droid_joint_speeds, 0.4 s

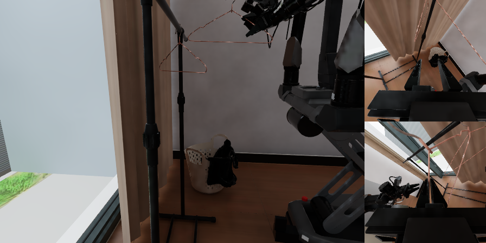R joints 36 81 -42 -33 10 45, 296 -81 583, 68 72 -14, 46 -57 -68, 4. L joints -36 79 -34 -20 1 -13, 278 132 486, 70 -55 -45, -49 -84 25, 39. Camera 360 1087 361, 20 -95 -24, -98 -20 -1

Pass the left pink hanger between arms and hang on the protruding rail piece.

[-0.48, -0.16, 0.17, 0.00, 0.39, -0.04, 1.00, 0.06, 0.28, -0.16, -0.08, 0.08, 0.23, 0.57]
